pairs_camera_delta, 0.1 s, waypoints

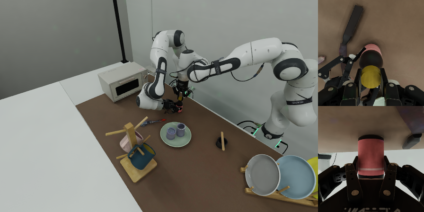R 155 4 1110, 85 11 52, -35 -62 70, 50. L 157 -57 1056, -2 75 66, 89 32 -33, 31. Camera 787, 0 -75 -66

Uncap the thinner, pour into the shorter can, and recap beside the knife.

R: position x=-1 y=+0 z=+1 rotation rx=-0.2 ry=+0.0 rz=-0.2 grip=-40 | L: position x=+0 y=+2 z=+1 rotation rx=-0.3 ry=+17.1 rz=+14.5 grip=-30
